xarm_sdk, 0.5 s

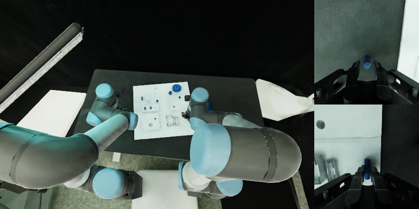R 358 -163 34, 0 0 -100, 4 -100 0, 13. L 383 282 53, 0 0 -100, 6 -100 0, 30. Camera -37 35 1001, 46 1 -89, -2 -100 -2
right.set_servo_cartesian([358.4, -162.7, 33.6, 179.7, 0.2, 2.3])
right.set_gripper_position(129)
left.set_servo_cartesian([383.5, 281.8, 52.6, -179.9, 0.0, 3.6])
left.set_gripper_position(301)

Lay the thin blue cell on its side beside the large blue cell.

right.set_servo_cartesian([359.1, -162.7, 59.4, 179.7, 0.2, 2.3])
right.set_gripper_position(0)
left.set_servo_cartesian([384.2, 281.7, 81.6, -179.9, 0.0, 3.7])
left.set_gripper_position(300)
